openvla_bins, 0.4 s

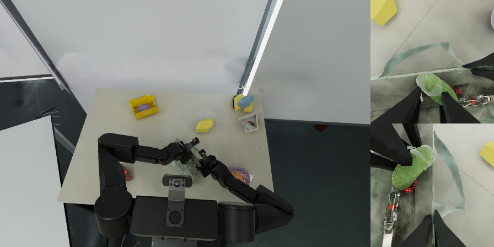R 80 202 1155, -47 -13 87, 76 -55 33, 3. L 22 161 1149, 41 20 89, 53 74 -41, 20. Camera 1243, 1 -50 -86

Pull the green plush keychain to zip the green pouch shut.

128 128 128 128 128 128 0 129 128 128 127 128 128 41
